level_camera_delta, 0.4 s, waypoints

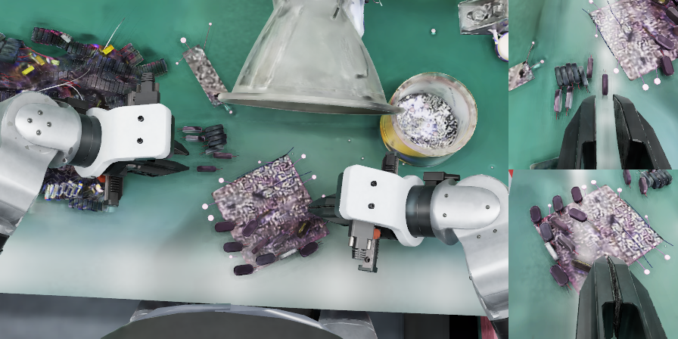R 67 674 95, -80 59 11, 14 0 99, 0. L -76 668 147, 71 70 0, 0 0 -100, 11. Camera 711, 0 98 20, 100 0 0

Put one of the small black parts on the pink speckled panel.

R499499500500500500500 L512514499502501498499
